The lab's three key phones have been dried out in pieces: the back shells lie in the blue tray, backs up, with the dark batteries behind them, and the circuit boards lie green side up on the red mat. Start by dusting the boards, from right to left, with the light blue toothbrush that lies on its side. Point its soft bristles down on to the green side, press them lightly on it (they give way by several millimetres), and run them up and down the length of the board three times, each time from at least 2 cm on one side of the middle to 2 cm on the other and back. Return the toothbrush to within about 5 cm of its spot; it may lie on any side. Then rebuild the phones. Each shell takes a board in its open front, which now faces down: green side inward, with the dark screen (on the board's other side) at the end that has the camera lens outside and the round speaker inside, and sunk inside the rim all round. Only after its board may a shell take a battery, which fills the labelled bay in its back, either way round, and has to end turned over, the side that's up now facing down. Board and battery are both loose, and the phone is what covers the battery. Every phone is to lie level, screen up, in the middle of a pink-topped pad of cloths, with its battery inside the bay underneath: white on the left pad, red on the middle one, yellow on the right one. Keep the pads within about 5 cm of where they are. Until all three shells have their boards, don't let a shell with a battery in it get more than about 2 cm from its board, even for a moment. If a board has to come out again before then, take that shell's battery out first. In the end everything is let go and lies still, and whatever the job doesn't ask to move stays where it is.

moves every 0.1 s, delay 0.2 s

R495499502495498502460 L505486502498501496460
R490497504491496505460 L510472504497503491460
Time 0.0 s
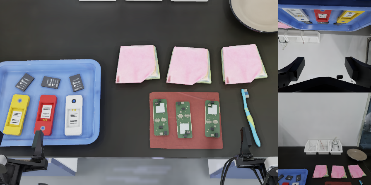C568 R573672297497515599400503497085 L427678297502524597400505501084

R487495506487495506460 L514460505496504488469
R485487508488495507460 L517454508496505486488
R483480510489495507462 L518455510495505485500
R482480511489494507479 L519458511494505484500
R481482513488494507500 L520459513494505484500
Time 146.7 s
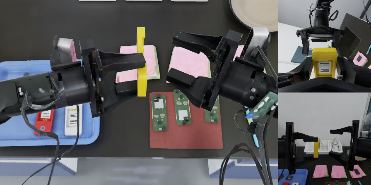C568 R512608310412507546505403525071 L501609303596512526496596472048

L503489498499501495490
L502493499499501497490
L501496501
hold
hold
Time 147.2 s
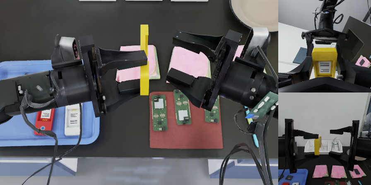C568 R512608310412507546505403525071 L502606302597508525500596471048

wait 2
R491499499499497500500
R484499499499494499500
R481498500499494499500
R487496500500496500500
R490496499500497500500
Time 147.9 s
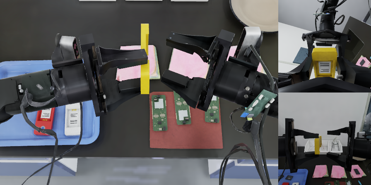C568 R509609310410509542504404527071 L502606303597507525500596470048

R491495500501497500500
R491494500501497500500
R491494500501497500500
R491494498501497500500
R491494498501497500500
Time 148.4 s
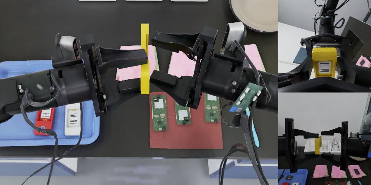C568 R504610310408510537501404529071 L502606303597507525500596470048

R493493498501497500500
R496493498
R499493497
R500494496
R500494497
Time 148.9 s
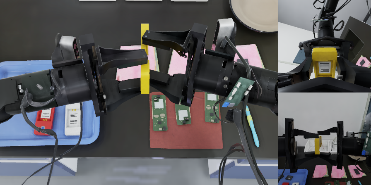C568 R501610310407511534500405530071 L502606303597507525500596470048

R500494497
R501495497
R501497498
R501498498
R501498499
R501498499
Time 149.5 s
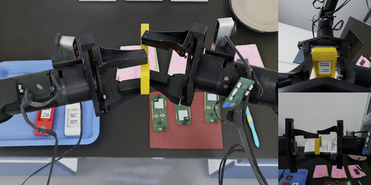C568 R501609310406510533500404529071 L502606303597507524500596470048

R501498499
R501498499
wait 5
R500500501500501501460
R500500501500501501460
R500500501500500500460
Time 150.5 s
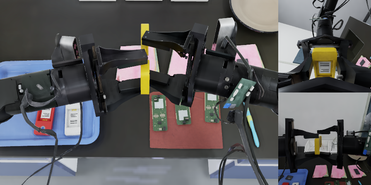C568 R501609309406510533500404529065 L502606303597507524500596470048

R500501501500500500460
R500501501500500500460
R500501501500500500460
hold
hold
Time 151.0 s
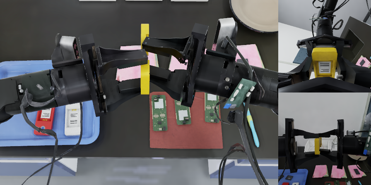C568 R501608309406510533500404528048 L502606303597507524500596471048

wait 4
L500501500500500500525
L500501500500500500525
L500501500500500500521
hold
hold
hold
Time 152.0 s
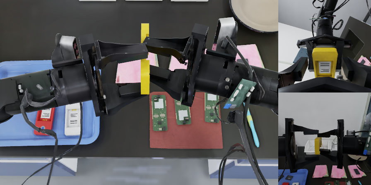C568 R501608309406510533500404527048 L502606303597507524500596471071

hold
L485501502501495500500
L470501503502489499500
L468500503503489499500
R510506505501504497490 L465500505503487499500
R521513510502508493490 L462502510503486499500
R521512509503508493490 L469504509502488500500
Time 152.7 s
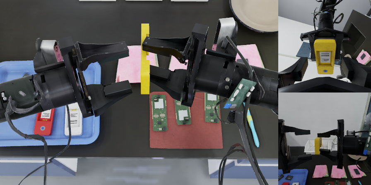C568 R502609310406510534500404528048 L494606304594506534504596473071

R511519510503504488490 L469505510503488500500
R501525513503500483490 L467506512503487500500
R498522512503499485490 L472506511502489500500
R494526517503498483490 L470506512502488500500
R491529519503497481490 L466507512502486500500
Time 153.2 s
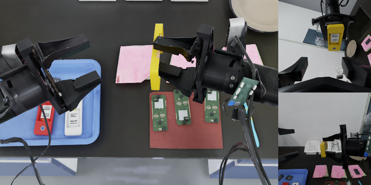C568 R507616315411522540489404528048 L480607309585503552509597478071

R492522515503497484490 L472506510501489500500
R492525516503497483490 L485504506500494500500
R492527518504497481490 L496503502
R494520514504497485490 L500504501
R495523517505497483490 L500504501
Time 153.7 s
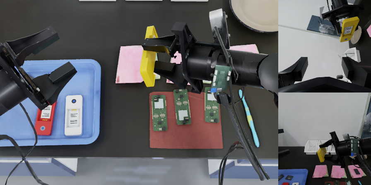C568 R504628321416541536467410527048 L469608313576502565512598483071

R494525520506497482490 L500504501
R496518516506498485490 L500504501
R497520518507498483490 L500503501
R497522521508497482490 L500502502
R498514518509498485490 L500501502
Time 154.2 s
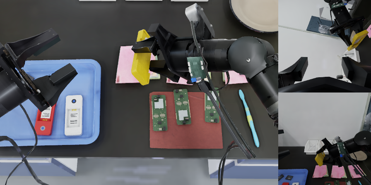C568 R501642328426559531446419525048 L469608312577502564512598482071

R499517520509497484490
R499518523510497482490
R500511519510498485490
R501513521511498484490
R501515525513497482490
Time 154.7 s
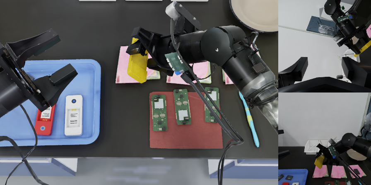C568 R499654335439574528428433519048 L469608312577502564512598482071

R501506521512497486490
R501509523513497484490
R501510526514497482490
R502502522514498486490
R502504524515497484490
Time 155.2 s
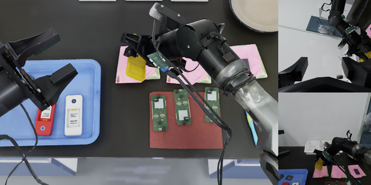C568 R498666341454584529415449513048 L469609313577502564512598482071

R502506528516496482490
R502498525515497486490
R503502526515496485490
R502504528516496483490
R502498525516496485490
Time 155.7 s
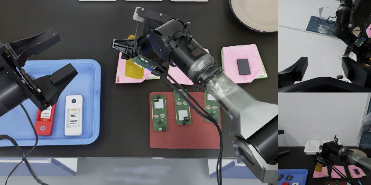C568 R496679348470590531406467506048 L469609313577502564512598482071

R502502524515496486490
R502504523513496486490
R502504524513496486490
R503494520513496490490
R505490516511497492490
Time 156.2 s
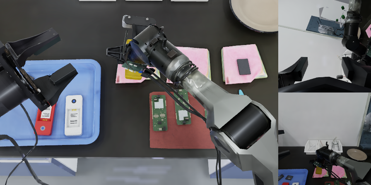C568 R495693353485593533401484500048 L469609313577502564512598482071

R505485514510497495490
R504484514510497495490
R504483513510497495490
R504480513510497496490
R504477513511497496490
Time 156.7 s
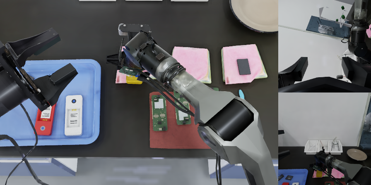C568 R495703354492595531400492499048 L469609313577502564512598482071

R504475513511497497490
R504475514511497497490
R504475514511497497490
R503476514511497497490
R503475514511497497490
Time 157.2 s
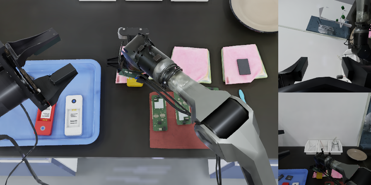C568 R495707354494596529400494499048 L469609313577502564512598482071

R504474514511497497490
R504474513511497497490
R504474513511497497490
R504474513511497497490
R504473513511497497490
R504475512510498498490
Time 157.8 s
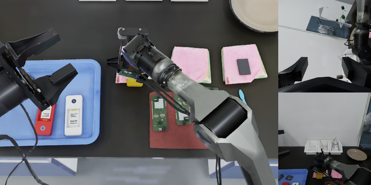C568 R495707354494595529400495498048 L469609313577502564512598482071

R503477511508498499490
R502481508506499499490
R501489505504499500490
R501495503
hold
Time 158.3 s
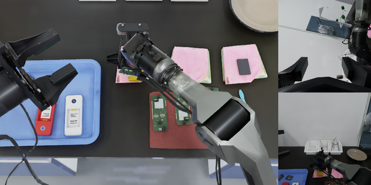C568 R496702357496593536400497496048 L469609313577502564512598482071

hold
R501502499
R501502500
R501502500
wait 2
R501506499499500499490
R500510498498500498490
R500513498498500498490
R500513498498500498490
R500514498498500498490
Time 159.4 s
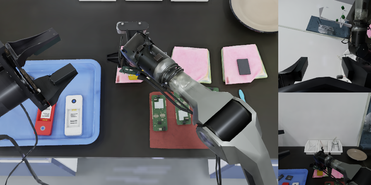C568 R496701358496593537400497495048 L469609313577502564512598482071

R500515498498500498490
R500515498498500498490
R500515498497500498490
R499514498497500498490
R499511498
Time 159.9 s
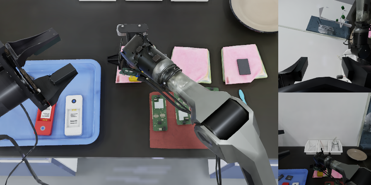C568 R497704357497593536400498495048 L469609313577502564512598482071

R499507499
R499504499
R499503499
R499503499
R499503499
R499503498
